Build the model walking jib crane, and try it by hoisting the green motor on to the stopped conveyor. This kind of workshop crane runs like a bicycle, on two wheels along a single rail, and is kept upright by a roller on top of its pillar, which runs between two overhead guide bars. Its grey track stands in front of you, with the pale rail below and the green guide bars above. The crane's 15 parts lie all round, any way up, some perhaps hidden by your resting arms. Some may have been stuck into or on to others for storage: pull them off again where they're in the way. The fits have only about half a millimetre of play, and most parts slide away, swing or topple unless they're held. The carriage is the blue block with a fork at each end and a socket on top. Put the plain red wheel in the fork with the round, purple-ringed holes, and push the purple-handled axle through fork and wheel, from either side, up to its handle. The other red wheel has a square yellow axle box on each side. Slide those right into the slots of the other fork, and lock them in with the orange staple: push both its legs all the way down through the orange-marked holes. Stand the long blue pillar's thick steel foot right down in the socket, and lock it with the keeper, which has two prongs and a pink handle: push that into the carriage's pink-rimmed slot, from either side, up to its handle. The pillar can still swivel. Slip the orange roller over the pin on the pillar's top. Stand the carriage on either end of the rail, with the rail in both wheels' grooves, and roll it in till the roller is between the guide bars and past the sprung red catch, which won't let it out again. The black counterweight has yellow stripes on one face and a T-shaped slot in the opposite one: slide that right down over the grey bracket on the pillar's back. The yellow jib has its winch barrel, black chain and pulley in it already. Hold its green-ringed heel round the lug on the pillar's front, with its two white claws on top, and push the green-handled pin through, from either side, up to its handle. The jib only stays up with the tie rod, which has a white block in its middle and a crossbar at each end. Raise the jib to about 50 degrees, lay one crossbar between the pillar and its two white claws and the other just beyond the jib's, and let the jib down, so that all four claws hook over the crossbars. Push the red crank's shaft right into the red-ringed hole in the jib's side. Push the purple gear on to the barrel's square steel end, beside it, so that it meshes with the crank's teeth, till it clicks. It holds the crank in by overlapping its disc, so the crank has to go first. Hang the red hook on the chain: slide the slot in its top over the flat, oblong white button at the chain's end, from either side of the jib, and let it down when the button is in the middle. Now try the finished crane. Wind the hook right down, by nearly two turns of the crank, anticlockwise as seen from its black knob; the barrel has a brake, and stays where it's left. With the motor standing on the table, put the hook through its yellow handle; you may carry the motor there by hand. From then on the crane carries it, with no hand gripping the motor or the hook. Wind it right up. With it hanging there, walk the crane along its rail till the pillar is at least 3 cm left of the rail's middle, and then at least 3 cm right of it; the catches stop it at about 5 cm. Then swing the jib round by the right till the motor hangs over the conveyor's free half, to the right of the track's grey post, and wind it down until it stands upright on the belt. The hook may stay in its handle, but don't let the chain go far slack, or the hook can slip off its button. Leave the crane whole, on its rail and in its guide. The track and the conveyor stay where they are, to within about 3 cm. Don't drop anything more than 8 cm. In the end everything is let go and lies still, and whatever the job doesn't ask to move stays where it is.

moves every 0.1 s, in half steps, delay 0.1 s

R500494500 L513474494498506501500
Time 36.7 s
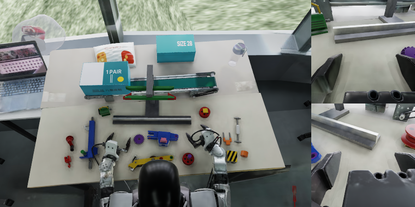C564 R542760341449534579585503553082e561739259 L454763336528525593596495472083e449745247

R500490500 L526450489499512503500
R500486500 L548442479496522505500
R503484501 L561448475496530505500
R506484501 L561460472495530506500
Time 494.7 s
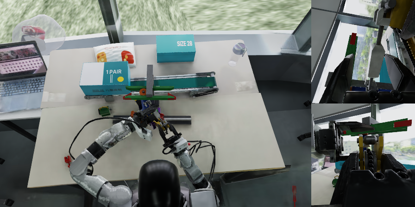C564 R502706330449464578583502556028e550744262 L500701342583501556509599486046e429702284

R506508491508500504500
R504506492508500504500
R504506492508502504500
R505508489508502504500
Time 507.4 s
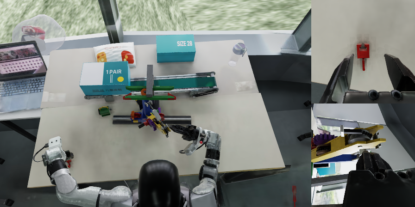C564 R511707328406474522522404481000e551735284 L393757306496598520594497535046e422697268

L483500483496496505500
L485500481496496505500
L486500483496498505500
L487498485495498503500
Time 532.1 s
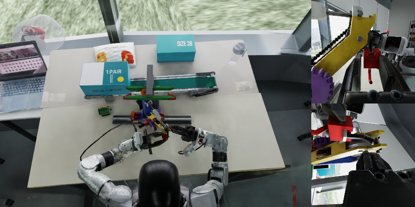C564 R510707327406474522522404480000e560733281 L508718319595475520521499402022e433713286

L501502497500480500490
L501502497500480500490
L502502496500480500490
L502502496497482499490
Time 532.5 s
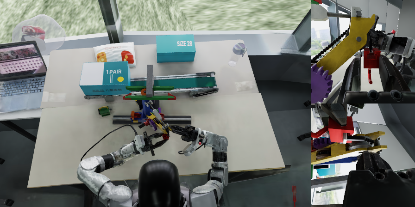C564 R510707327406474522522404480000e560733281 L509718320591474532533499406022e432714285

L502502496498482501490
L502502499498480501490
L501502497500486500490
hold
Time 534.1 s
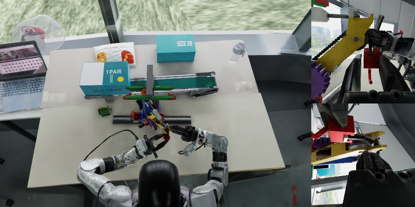C564 R510707327406474522522404480000e560733281 L509718319586474544545499411022e432715284

hold
L499502503500492500490
L498502504502486499490
L501502504502482499490
L504500502502484499490
L507498503502492499490
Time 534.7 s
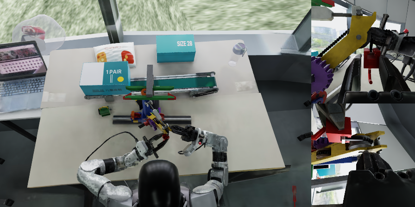C564 R510707327406474522522404480000e560733281 L508718320582474551553499415022e432716284

L508498504
L509498503
L509500506
L508498509
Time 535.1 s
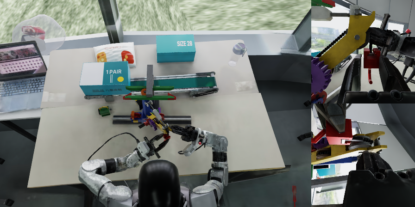C564 R510707327406474522522404480000e560733281 L509718320581474553555499416022e433717284

L508500509
L506498505
L503498505
L502498503
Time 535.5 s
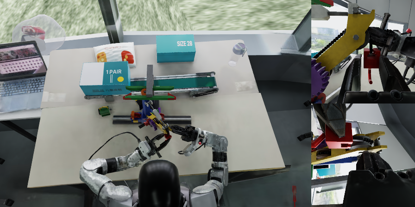C564 R510707327406474522522404480000e560733281 L510718321581474553554499416022e433718285

L502498503
hold
hold
hold
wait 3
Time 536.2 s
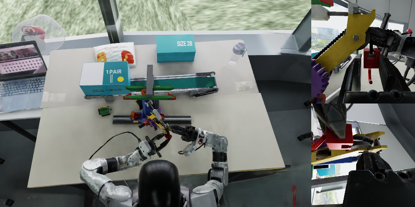C564 R510707327406474522522404480000e560733281 L511718321581473553554499416022e434718285

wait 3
L500502500
L498504501
L498506501
L498506501
L498506501
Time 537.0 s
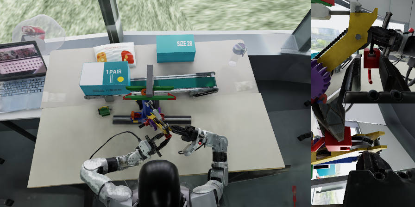C564 R510707327406474522522404480000e560733281 L511719322580473553555500416022e434718285

L500504500
hold
hold
hold
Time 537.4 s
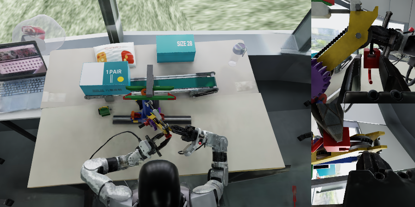C564 R510707327406474522522404480000e560733281 L511719322581473553555500416022e434718285

hold
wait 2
L499500498499500498516
L499500498499500498516
L500500500500500500513
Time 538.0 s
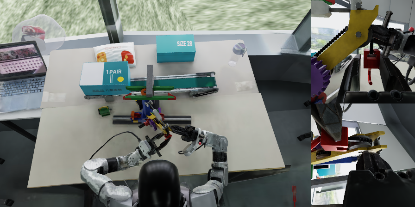C564 R510707327406474522522404480000e560733281 L510719322580473553555499416029e434718285

hold
hold
hold
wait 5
L500500500500500500464
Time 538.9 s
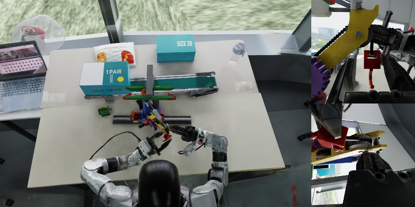C564 R510707327406474522522404480000e560733281 L510719322580473553555499416037e434718285

L500500500500500500464
L500500500500500500479
L500500500500500500480
L500500500500500500479
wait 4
L499498498
L499496498
L499496498
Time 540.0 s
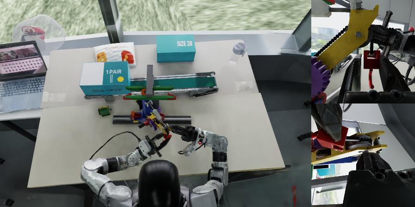C564 R510707327406474522522404480000e560733281 L511719322581474553555499416022e434718285

L496496498
L496496498
L496496498
L496496498
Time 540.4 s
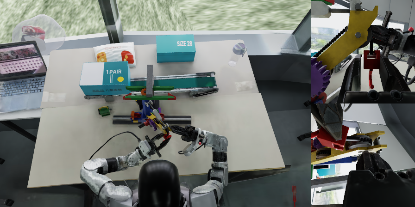C564 R510707327406474522522404480000e560733281 L510719322581474553555499416022e434718285

L497498499
hold
hold
hold
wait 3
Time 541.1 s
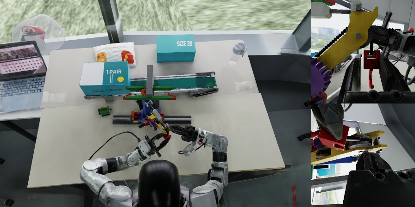C564 R510707327406474522522404480000e560733281 L510719322580474553555499416022e434718285

hold
hold
L499500498
L498498497
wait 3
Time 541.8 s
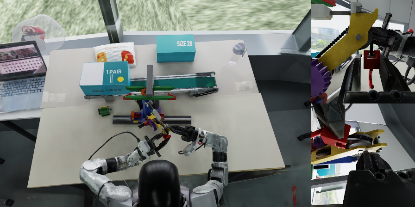C564 R510707327406474522522404480000e560733281 L510718322580473553555499416022e433718285

hold
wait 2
L500502500500500500516
L500502500500500500516
L500502500500500500513
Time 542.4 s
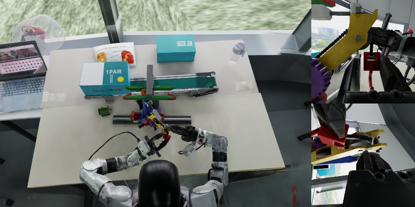C564 R510707327406474522522404480000e560733281 L510718321580473553555499416029e433718285

hold
hold
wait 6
R510498508 L475508485498498501500
R521498512 L449518472
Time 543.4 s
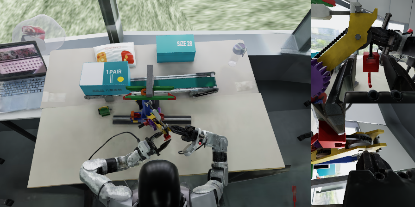C564 R510708327406474522522404481000e560732281 L509719321580474554555499417037e432717283

R518498512 L458512475
R516502506494502502500 L458510488496494501500
R515502504490502502500 L445518504488484504500
R516500501488500504500 L439524506485482503500
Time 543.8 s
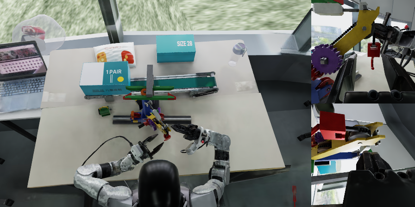C564 R513708329406474524522404483000e562731281 L499723319578478559560498420037e428716278

R510502498485500506500e527486483 L440524519482476503500
R508506494480500506500e530490477 L437526532479472505500
R503502493485500506500 L451520527483476504500
R500498493484498509500 L449522528482476505500
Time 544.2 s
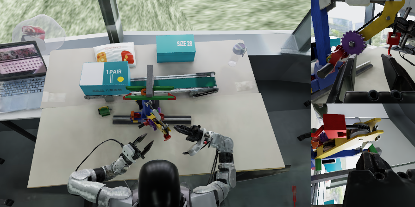C564 R515709328407475526524403491000e566730278 L490727323570485570570493429037e425713274

R503504493481500508500 L442528533479472508500
R504506495486500505500 L452524529482476505500
R504510495486500505500 L452526529482476505500
R505516494483500504500 L443528534479472508500
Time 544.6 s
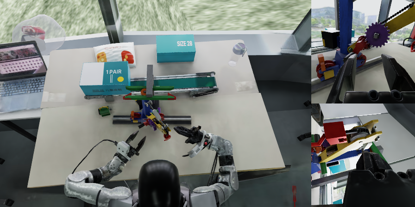C564 R515710327408473529528404500000e567730275 L481730328559494580580489440037e424710272

R504514495485500503500 L453524527483478507500
R503514493483500504500 L450524530482476505500
R504520492482500505500 L441528534479472508500
R504518492485500503500 L449524528483476507500
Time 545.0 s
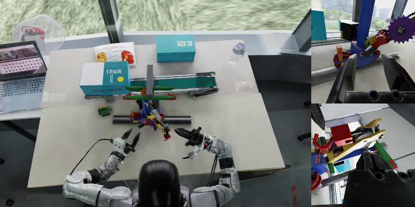C564 R516713326409474532530405510000e568730273 L473734333547505588588486454037e423708271

R504520495485500503500 L446526528481474508532
R504526492482500505500 L438528533480470509532
R504522495485500503500 L447522529484476509518
R505526494483500504500 L443522530484474509500
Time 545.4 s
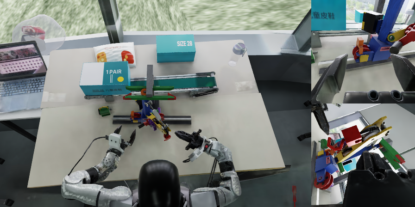C564 R517718325409475534533408519000e569731270 L464739338533517593594486469067e423706271

R505532494481502504500 L435524536482470510500
R507528495483502504500 L444520529486476507500
R504530495483500504500 L441522531484474509500
R504540492482500505500 L436524534481470508500
